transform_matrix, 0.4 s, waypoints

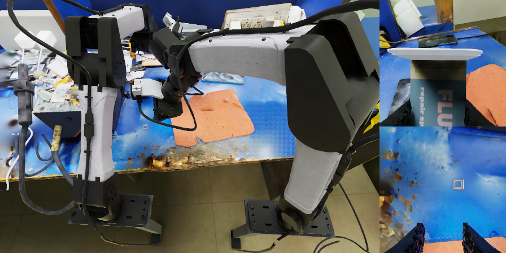R 248 124 104, -8 51 -86, 98 18 2, 35. L 442 26 153, -13 -97 -22, -98 15 -9, 37. Camera -75 1 562, 53 5 -85, 5 -100 -3
right matrix: -0.167 0.983 -0.077 0.248 0.840 0.183 0.510 0.124 0.516 0.020 -0.857 0.104; gripper: 0.035
left matrix: -0.119 -0.984 -0.129 0.442 -0.207 0.152 -0.966 0.026 0.971 -0.089 -0.222 0.153; gripper: 0.037

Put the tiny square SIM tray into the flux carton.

right matrix: -0.152 0.986 -0.070 0.259 0.851 0.166 0.499 0.163 0.503 0.016 -0.864 0.070; gripper: 0.036
left matrix: -0.119 -0.985 -0.126 0.443 -0.219 0.150 -0.964 0.025 0.968 -0.088 -0.233 0.154; gripper: 0.034
